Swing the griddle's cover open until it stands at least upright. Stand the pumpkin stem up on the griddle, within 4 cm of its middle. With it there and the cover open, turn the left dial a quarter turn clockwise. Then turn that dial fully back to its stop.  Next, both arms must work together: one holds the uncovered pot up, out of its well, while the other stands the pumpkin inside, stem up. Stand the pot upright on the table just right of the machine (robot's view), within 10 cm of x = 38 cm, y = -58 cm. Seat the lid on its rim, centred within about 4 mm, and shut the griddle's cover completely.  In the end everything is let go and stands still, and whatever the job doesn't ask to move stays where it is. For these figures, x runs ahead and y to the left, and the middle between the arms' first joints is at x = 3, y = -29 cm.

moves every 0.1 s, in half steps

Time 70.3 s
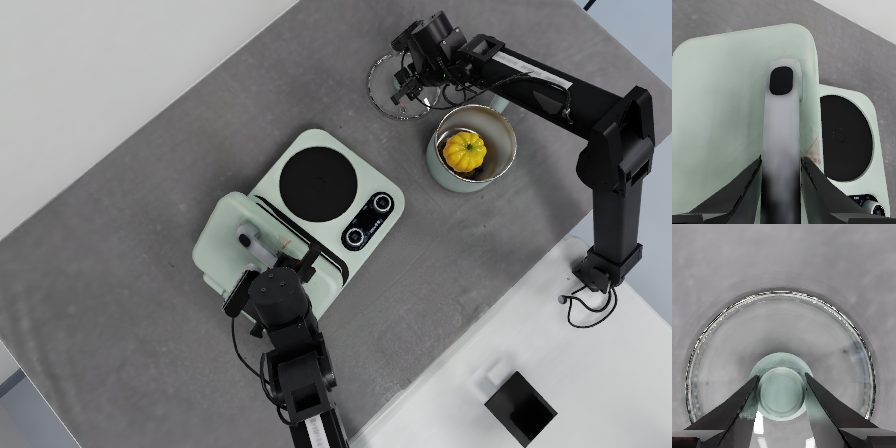C581 R538720366470590533575500566029 L478682268472576559557465574024

R501478498 L525538531484502510490
R504452497 L521538524487502509490
R506422496 L526542524482502509490
R504416496 L521544524481500511490
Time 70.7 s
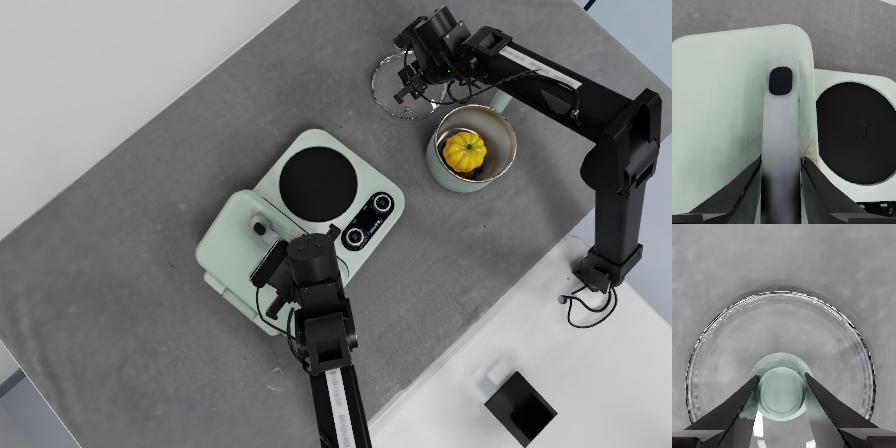C581 R540713364471590532575500566029 L482689273463579548561481577023

R508414493 L518538518486500506490
R517420484501498503490 L517534515489502504490
R522416480 L515534514489500504490
R513434488 L511526510493500501490
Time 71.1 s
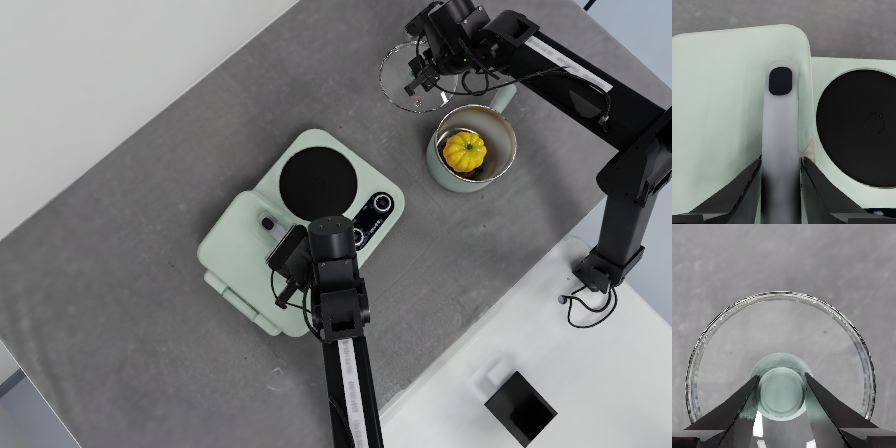C581 R542701362471590532575500566029 L484694275458581541562493578023

R520442479503496504490 L510526507496500500490
R529444465 L513528509493500501490
R536436455 L511534510489500504490
R521452472 L508526506494500499490
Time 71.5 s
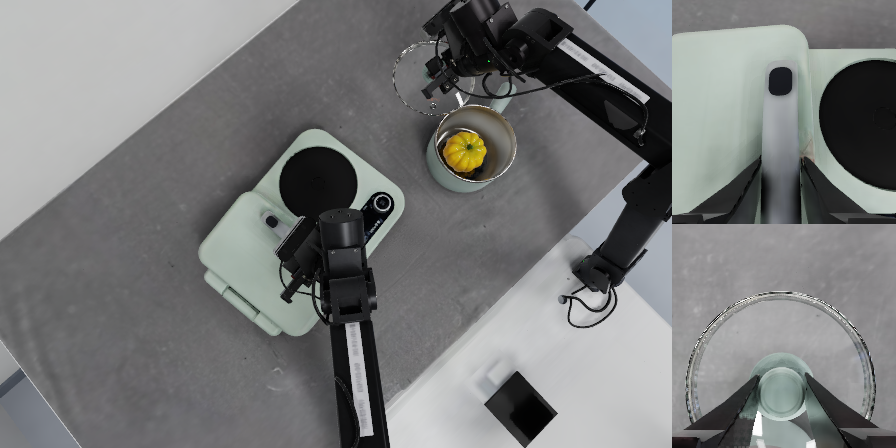C581 R548692356471590532574500567029 L485698276454581537562500578023

R523470464 L509522505497500496490
R534480450501496503490 L512522506496500498490
R541472442 L510524507494500499490
R522470466504498506490 L507520504
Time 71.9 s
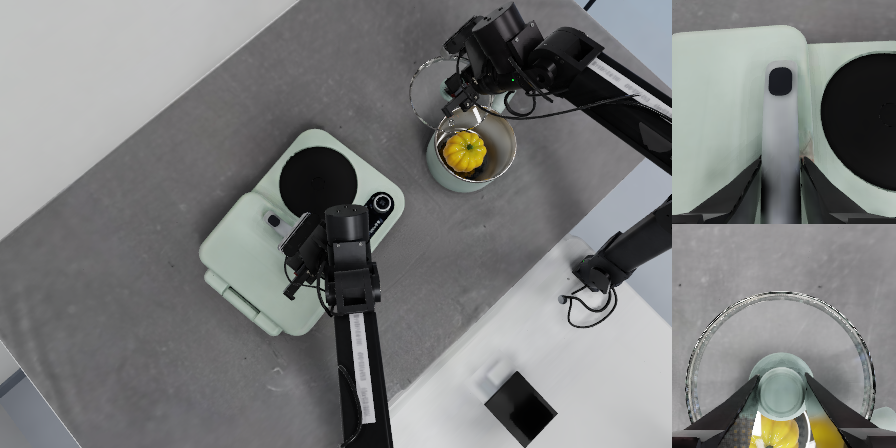C581 R555689346471591531573500568029 L485700277451581534562505578023

R520480465504498506490 L507514504501500494526
R531490453 L507512504501500494526
R541488442 L509514500499502493520
R523484464504498504490 L514526482490502493500
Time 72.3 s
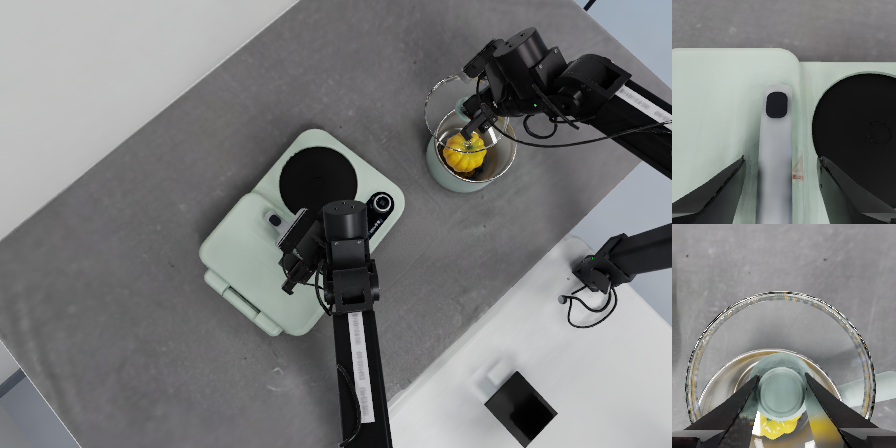C581 R562690336471591530572500569029 L484697280450578538561500579048

R522486466504498504490 L514530480488504492500
R532492455504498504490 L514532480487504491500
R534490455 L514532480486504493500
R523486469504500506490 L515532479486504493500
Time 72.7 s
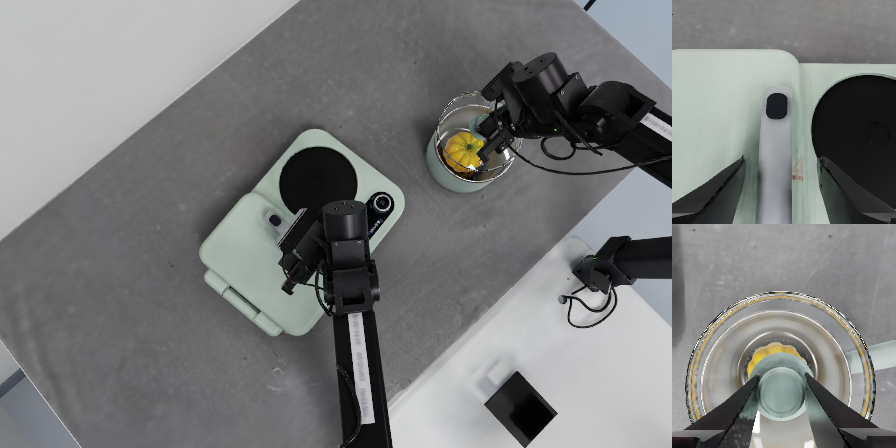C581 R568690329470591530571500570029 L484697280450578539561500579048

R517488475504500504490 L514534480486504493500
R507488486 L523520473487504491500
R499486497 L530508468487504491500
R498486504 L537494463488504494540
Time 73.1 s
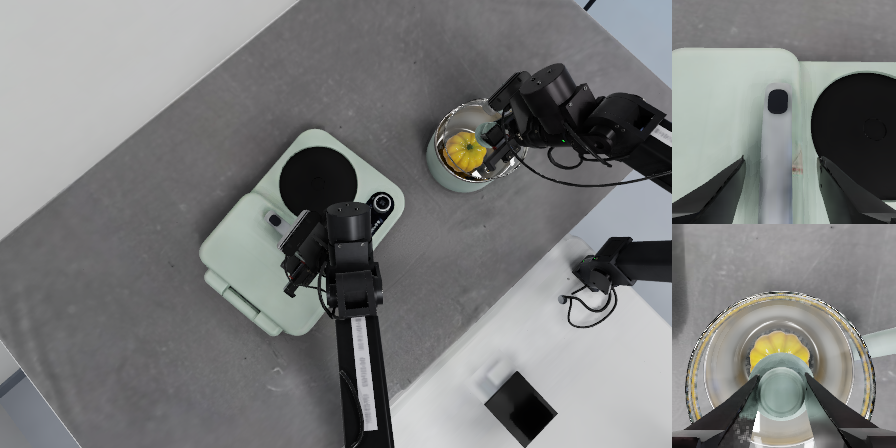C581 R570690325470590531571500570029 L486694279451578539561500579055

R497486505 L539490464488504494540
R497486505 L534496464486502493525
R498486504 L529504465486502493506
R496486503 L526510466486502493500
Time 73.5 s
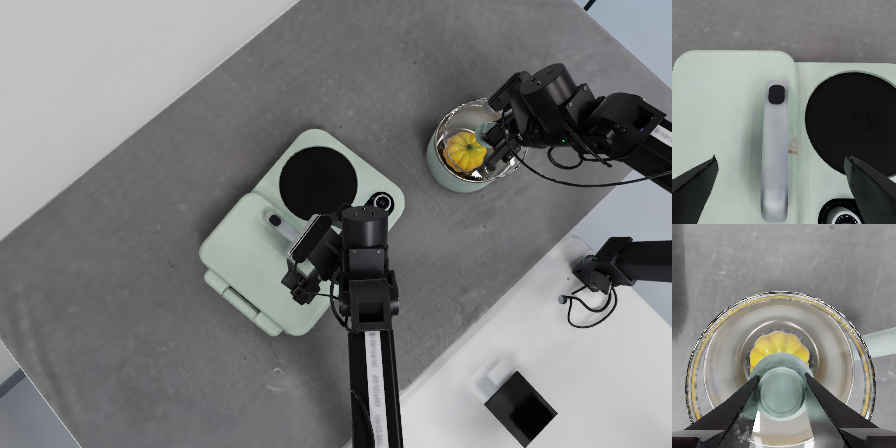C581 R570690325470590531571500570029 L490688276451578539561499579087

R496486503 L522514471486502493500
R497486505 L520518474486502493500
R498486504 L520518474485504495500
R498486504 L521516472485504495500
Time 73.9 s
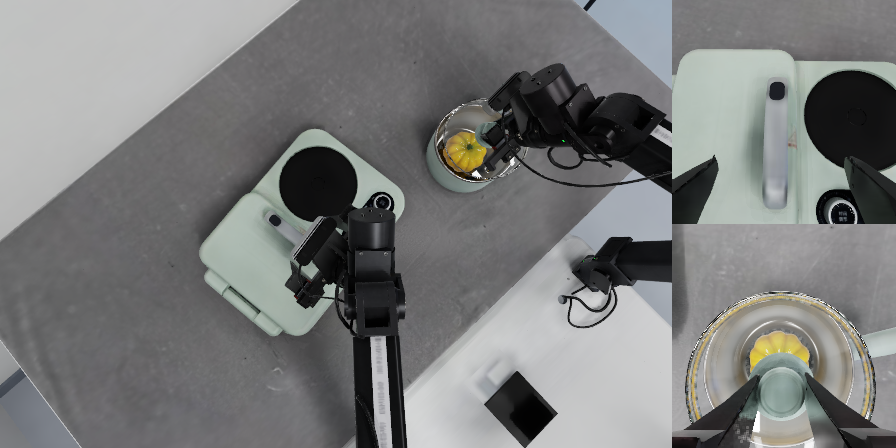C581 R570690325470590531571500570029 L491686275451578539561499579087

R498486504 L521516472486504493500
R498486504 L518516473488502494500
R498486504 L517520475488502494500
R497490505 L515524479485502495500
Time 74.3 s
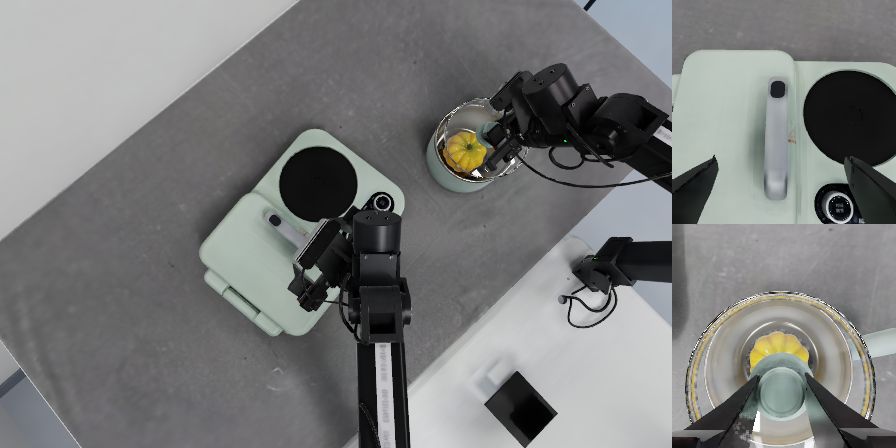C581 R570690325469590531571500570029 L492683274451578539561499579087

R496492503 L513528480485504495500
R496492503 L511532479485504495500
R496494503 L513534480485504495500
R497494501 L512532481486504493500
